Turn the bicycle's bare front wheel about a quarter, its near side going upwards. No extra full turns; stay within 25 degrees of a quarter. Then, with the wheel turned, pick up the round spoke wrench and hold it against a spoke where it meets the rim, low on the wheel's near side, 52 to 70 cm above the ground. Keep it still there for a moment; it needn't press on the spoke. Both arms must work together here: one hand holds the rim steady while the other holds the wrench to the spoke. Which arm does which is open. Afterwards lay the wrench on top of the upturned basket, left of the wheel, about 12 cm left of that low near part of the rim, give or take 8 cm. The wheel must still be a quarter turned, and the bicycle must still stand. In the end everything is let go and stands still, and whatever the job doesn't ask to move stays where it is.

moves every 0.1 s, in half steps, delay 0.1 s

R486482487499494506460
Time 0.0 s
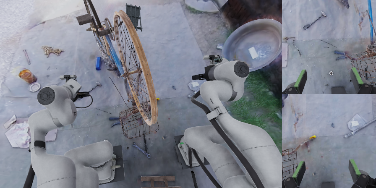C563 R594696379491588547599503514091e603653229 L404701346493589545599500516091e444652202

R470464476499488514460
R449436457499478524461
R434414442500470533472
R424396430499464538482
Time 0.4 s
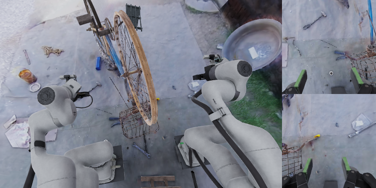C563 R591694377486588546598507516066e605654228 L404701346493589545599500516091e444652202

R419390423500462541493
R419388423500460543500
R419388423500460543500
R419388423498460540500
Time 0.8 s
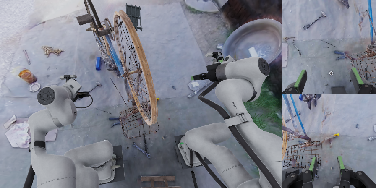C563 R578677366459582540590528534048e617661226 L404701346493589545599500516091e444652202

R419388423498460540500
R420390421498460540500
R422390422498458540500
R424390422498458540500
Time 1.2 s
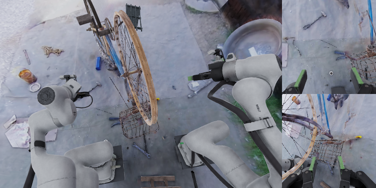C563 R567664356439573531577544547048e626664227 L404701346493589545599500516091e444652202

R425388422500460541500
R425388422500460541500
R427390423498460540500
R428392421498460540500
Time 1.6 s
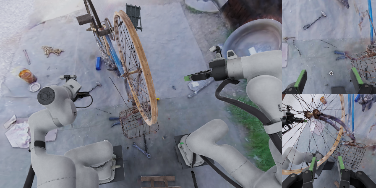C563 R553646344419556515553560560048e636666233 L404701346493589545599500516091e444652202

R429392423498460540500
R430394429500462543500
R431398438500462543500
R431404448502464543500
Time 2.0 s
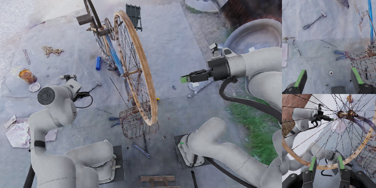C563 R542631332408539496527569567048e644666240 L404701346493589545599500516091e444652202

R432410454502466543500
R432422464500466543500
R432432471500466543500
R441446480499470536500
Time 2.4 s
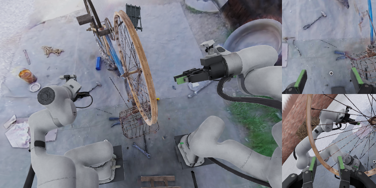C563 R532619323404519478499572569048e651665249 L404701346493589545599500516091e444652202

R447456488500474533500
R460466494499482526500
R470474498500488522500
R483482503499494516500
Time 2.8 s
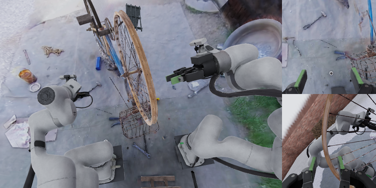C563 R524613320407505465479572566048e654662259 L404701346493589545599500516091e444652202

R491486506500498510500
R497490507500500508500
R498490508501502506500
R497490507501502506500
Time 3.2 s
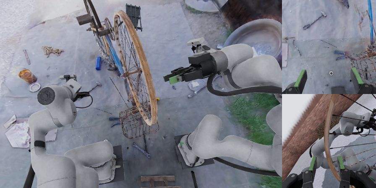C563 R523612319407502462475571565048e655661261 L404701346493589545599500516091e444652202

R497490507501502506500
R497490507501502506500
R497492507501502506500
R476490499501502506500 L502524498494498499473
R455490491 L502548498490498498473
R430492482 L503576496485496495476
R413492475 L502590498481494494486
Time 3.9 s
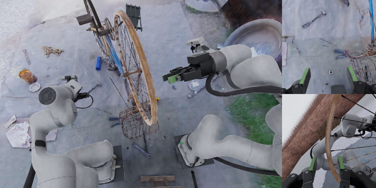C563 R522611319407500462474571565048e655661261 L404703345493590543599500516078e444652203

R426494482 L501574504484494497495
R434496485 L499574506484492497500
R441494489 L501578506482490497500
R455490491 L499564506486492497500
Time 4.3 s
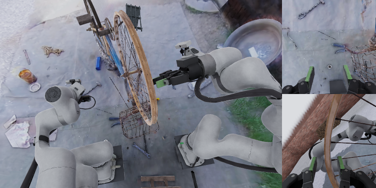C563 R510612315407501462474571565048e652656264 L405717344496594534599498517064e443647208

R461488492 L499572506486492499500
R467488493 L499580506484490499500
R474486497 L499566506486492499500
R480486500 L499574504484492497500
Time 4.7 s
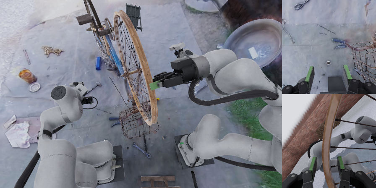C563 R505612313407501462474571565048e650654265 L406728344497597526598498519064e442641215

R485486501 L500580502484492497500
R489486502 L499566504488492498500
R491486502504502503472 L502574502486492497500
R491486502504502503472 L502580500486492499500
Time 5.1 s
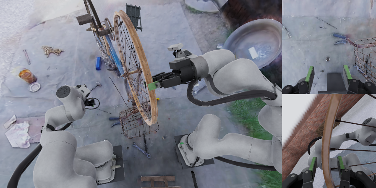C563 R504612313407501462474571565046e650653265 L406739343499598518598497522064e440636223

R491486502502502502476 L502566500488492500500
R493486503502502502467 L502574498486492497500
R495488503502502502477 L503580496486492497500
R497488504502502502480 L502568498490494498500
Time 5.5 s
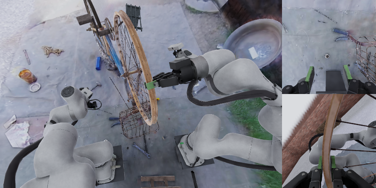C563 R504612313407501462474571565018e650653265 L407749341500599510597498524064e437631233

R499488504502502502484 L503576496488494498500
R501488506502502502484 L505582495488492498500
R503488507502502502484 L505568497490492498500
R497476516496502499490 L505574493488494498500
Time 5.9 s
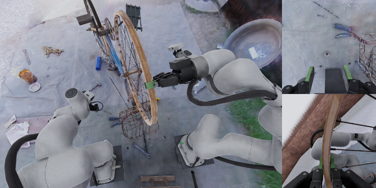C563 R504612313407501462474571565016e650653265 L407760340501600504597498526064e434628244

R493466527490502498490 L506580491488494498500
R492464529490502498490 L505566495490494498500
R487450546483502495490 L507574493490494498500
R480438559475500491490 L508582491490492498500
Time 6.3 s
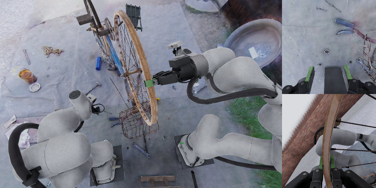C563 R503610314407500463475574563016e648652266 L407771337502600498596498527064e431626256

R483444556479500492490 L507564495492494498500
R477440567475500491490 L507566493492494498500
R475438575472500488490 L507564493492494498500
R473440576472500488490 L507562497494494497500
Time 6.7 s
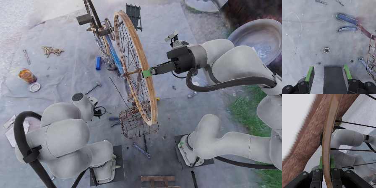C563 R501604321407500463479582553016e644646269 L408781334503600493596499528064e428627268

R469440586470500488490 L507566495494494497500
R468442592468498486490 L507568493494494497500
R469448588470498486490 L507566495494498499500
R466454593470498486490 L507568493494498499500
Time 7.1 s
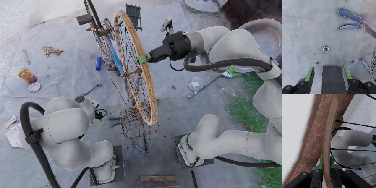C563 R497597331407499464484591539016e636640275 L409790331505599490595499531064e425628279

R465458595468498486490 L507570493494500499500
R468462592472498486490 L509566494494498497500
R465468595470498486490 L510568492
R464472599468498486490 L508568491496500497500
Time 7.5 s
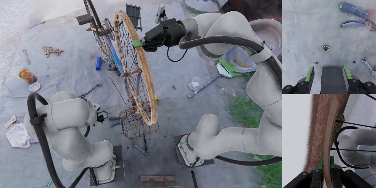C563 R492592343407499463490597523016e627634282 L410799328505599486595499532064e422632291

R465476595470498486490 L504564491496500497500
R462482599470498486490 L503566486496500497500
R462486601468500486490 L503568486496500497500
R465490595470500486490 L503564486
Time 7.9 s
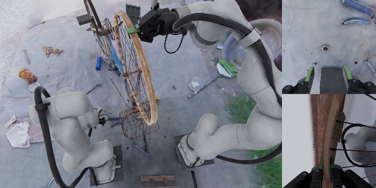C563 R487589355407499463497600507016e617630289 L411808324506598483594500533064e419638302

R463496597470500486490 L505566485496500497500
R462502601468500486490 L505568485
R463504595470500486490 L505564487
R462510599470498486490 L505568485498500498500
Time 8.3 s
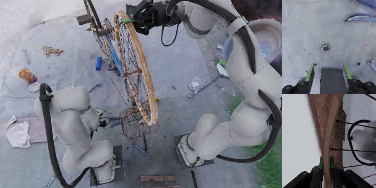C563 R483589366407499463502600492016e608628295 L411815321507598481594500533064e416644310

R462516599468498486490 L505570483
R464518593470500486490 L505566483
R464524593470500486490 L505568483498500498500
R464530593469500484490 L506568481
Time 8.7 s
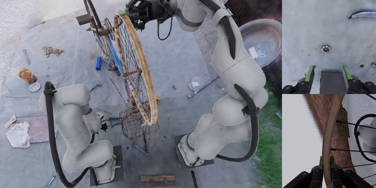C563 R478591380407498463509596473016e593627303 L412825316507598479594500534064e411654319

R465530587471500484490 L505564485
R464538589471498484490 L505568483498500498500
R464544589469498484490 L508570479
R465544583471498484490 L507566483
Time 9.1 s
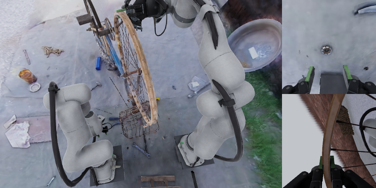C563 R473596392407498463515589458017e581630310 L413833312508597477594500535064e408664326

R466548579471498484490 L507566483500500498500
R470546572474498485490 L507560485
R474544562478498486490 L506554489
R478538553482498488490 L505546493500502498500
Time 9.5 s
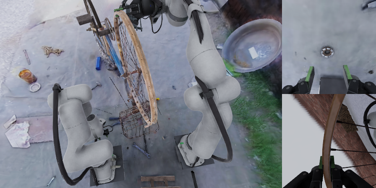C563 R470602401407498464520581445017e573634317 L413841308508597476594501535064e406674331

R483526537488498489490 L504532499
R486522532491500492490 L504526503
R486520528493500493490 L501518504
R487518526493500493490 L501516504
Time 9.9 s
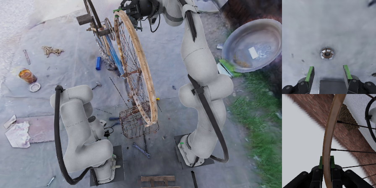C563 R467606407407498463523575438017e569638322 L414846306509596475594501535064e404680333

R487518526493500493490 L501514504
R487518524493500493490 L501514504
R487518524493500493490 L501514504
R487518524493498495490 L501512504
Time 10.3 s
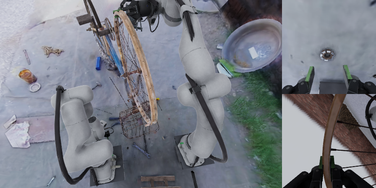C563 R466609409407499463524572435017e567639324 L414848305509596475594501535064e404683334

R488516520495498495490 L501510504
R491510517 L501508506
R491506513 L501506506
R494502509 L500504508
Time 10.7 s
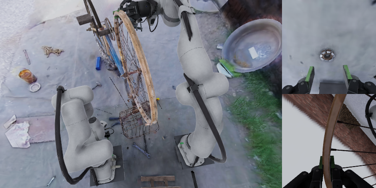C563 R466611411407499463526569433017e566640326 L414849304509596475594501535064e404684334

R494502509 L500504508
R495500507 L500502508
R495500507 L500502508
R495500507 L500502508
R495500507 L500502508
R495500507 L500502508
R495500507 L501502506
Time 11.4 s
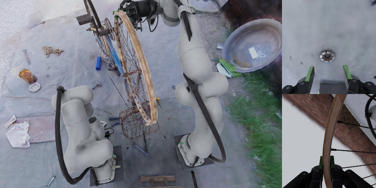C563 R466611411407499463526569433017e566641327 L414849305509596475594501535064e404684334

R495498507 L501502504
R495498505
R495496503
R495496503
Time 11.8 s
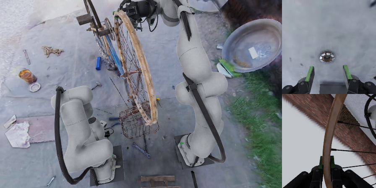C563 R465612412407499463527569432017e566641327 L414850305509597476594500534064e403685334

R495496503
R495496503
R495496503
R495496503
R495496503 L500516490498496500494
R495496503 L500532482498494500494
R495496503 L500532482
R495496503 L500538482
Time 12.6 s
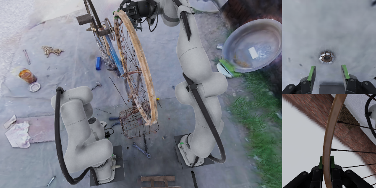C563 R465612412407499463527569432017e566641327 L414851304510597476594500535058e402687334

R495496503 L501538484
R495496503 L500538488
R495496503 L500534490
R495494503 L500526492502498500500
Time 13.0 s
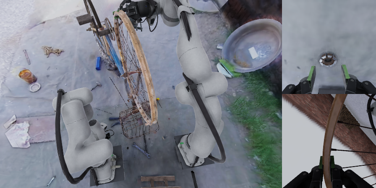C563 R465612412407499463527569432017e566641327 L414856302510596475593500537058e400693335

R495494503 L499522494
R495494503 L499522496
R495494503 L501522496
R495494503 L501522496
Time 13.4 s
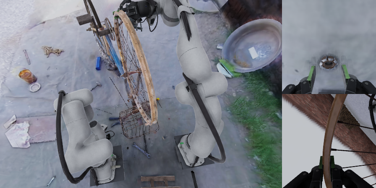C563 R465612412407499463527569432017e566641327 L415859301510597476593500537058e399697335

R495494503 L500518498
R495494503 L500512498
R495494503 L500506500
R495494503
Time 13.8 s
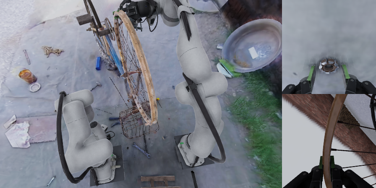C563 R465612412407499463527569432017e566641327 L415862300510597476593500537058e399700336

R495494503
R495494503
R495494503
R495494503
R495494503
R495494503
R495494503
R495494503 L500500500500500500460
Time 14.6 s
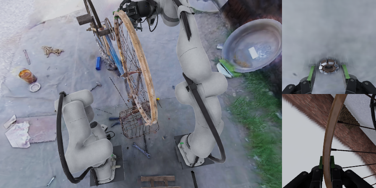C563 R465612412407499463527569433017e566641327 L415862300510597476593500537058e399700335

R495494503 L498500500500500500460
R495494503 L498500500498500500460
R495494503 L498500500498500500460
R495494503 L498498500498500500461
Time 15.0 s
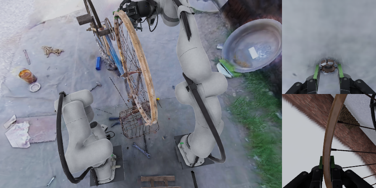C563 R465612412407499463527569433017e566641327 L415862300510597476593499537039e399700335

R495494503 L498498500498500500461
R495494503 L498500500498500500461
R495494503
R495494503
R495494503
R495494503
R495494503
R495494503 L498482510500498500490
R495494503 L499464518
R495494503 L497438534500496502490
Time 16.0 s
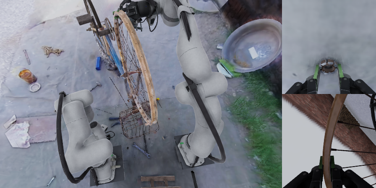C563 R465612412407499463527569433017e566641328 L415862301510597477593499537039e399699335

R495494503 L500412543500494502490
R495494503 L502382551498492500490
R495494503 L506360554498490502490
R495494503 L505344558498488502490
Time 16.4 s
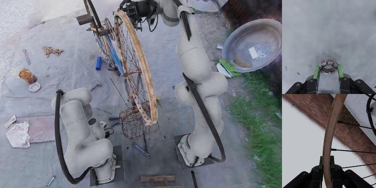C563 R465612412407499463527569433017e566641328 L413854308510597479592499538039e400689334

R495494503 L507336556497488504490
R495494503 L510334553497486504490
R495494503 L515334550497486504490
R495494503 L520336545498486502490
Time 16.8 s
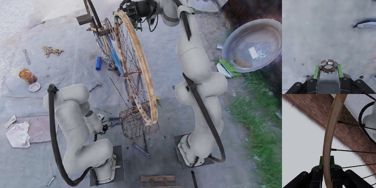C563 R465612412407499463527569433017e566641328 L412836319511597480591498542039e405666326

R495494503 L523338541496484501490
R495494503 L526338536496482501490
R495494503 L530336534496480499490
R495494503 L535336529496480499490
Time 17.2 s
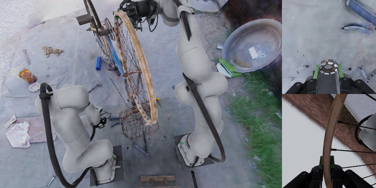C563 R465612412407499463527569433017e566641328 L413816328513597479588499547039e414646311

R495494503 L538338526496478497490
R495494503 L543340521496476497490
R495494503 L546344515497476495490
R495494503 L551346512495474495490
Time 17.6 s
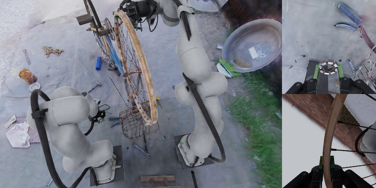C563 R465612412407499463527569433017e566641328 L416795335516596478584499554039e422633292

R495494503 L555348511493474493490
R495494503 L561346512494472491490
R495494503 L567346513494470491490
R495494503 L573344510492468488490
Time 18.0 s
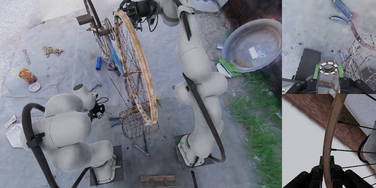C563 R465612412407499463527569433017e566641328 L420774337521595476577499563039e429627273

R495494503 L578344507492466488490
R495494503 L581342504491466486490
R495494503 L584344500491466486490
R495494503 L586344498487464485490
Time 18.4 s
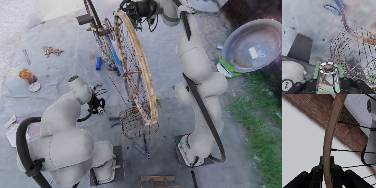C563 R465612412407499463527569433017e566641328 L427755339529593475568498573039e433626259

R495494503 L588346497485464485490
R495494503 L593352494480460486490
R495494503 L597358492476458487490
R495494503 L598374487472458488490
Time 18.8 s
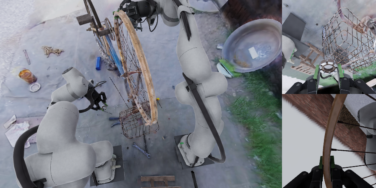C563 R465612412407499463527569433017e566641328 L438730338541588474552501585039e437627247

R495494503 L599388485470458488490
R495494503 L596406480467460490490
R495494503 L594420478465460489490
R495494503 L591436473463462491490
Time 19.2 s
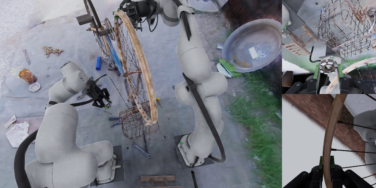C563 R465612412407499463527569433017e566641328 L450715336551581471534512593039e438628243

R495494503 L587448470461462492490
R495494503 L585456470461462492490
R495494503 L583460469460462494490
R495494503 L584464467460464494490
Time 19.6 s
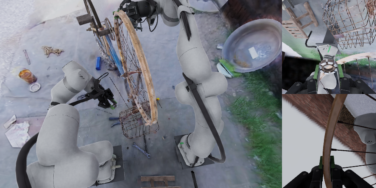C563 R465612412407499463527569433017e566641328 L459709332558574467519528594039e439629242

R495494503 L583466463460464494490
R495494503 L583468461460462494490
R495494503 L583470459460462494490
R495494503 L581470459460462494490
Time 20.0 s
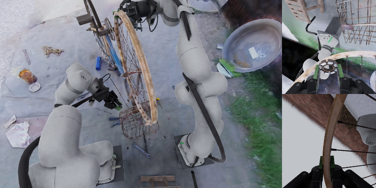C563 R465612412407499463527569433017e566641328 L470704328567564463502548587039e440629240

R495494503 L579470458460462494490
R495494503 L577470460462462495490
R495494503 L570474463466466495490
R495494503 L555478468474472497490
